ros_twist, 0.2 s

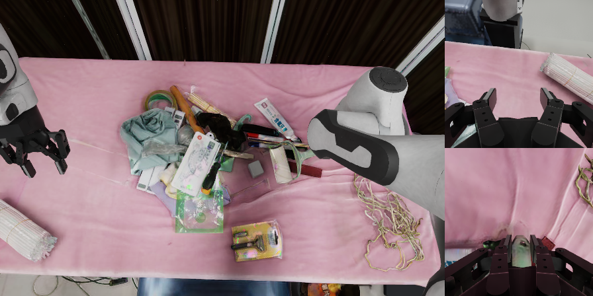R 590 -284 82, 0 0 -100, -86 -50 0, 25. L 407 409 233, -56 -12 -82, -20 98 0, 59. Camera 252 5 859, 36 2 -93, 8 -100 1

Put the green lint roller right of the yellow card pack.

right_twist: {linear: {x: 0.000, y: 0.002, z: 0.001}, angular: {x: 0.00, y: 0.00, z: 0.00}}
right_gripper: {position: 0.000}
left_twist: {linear: {x: 0.000, y: 0.000, z: 0.000}, angular: {x: 0.00, y: 0.00, z: 0.00}}
left_gripper: {position: 0.060}
